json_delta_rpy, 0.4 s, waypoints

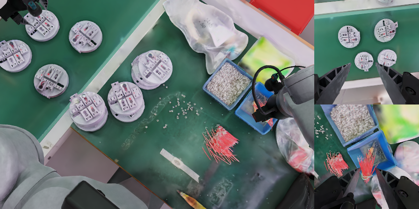R 454 -157 94, 0 0 -100, 89 -46 0, 35. L 272 518 152, 1 -1 -100, -99 11 -1, 59. Camera 149 -3 965, 15 12 -98, 61 -79 0

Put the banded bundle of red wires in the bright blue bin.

{"right": {"position": {"x": 16.6, "y": 13.0, "z": -52.9}, "rotation": {"roll": -0.5, "pitch": -0.1, "yaw": 1.5}, "grip": 0.00}, "left": {"position": {"x": 0.0, "y": 0.0, "z": -0.3}, "rotation": {"roll": 0.0, "pitch": 0.0, "yaw": 0.1}, "grip": 0.72}}
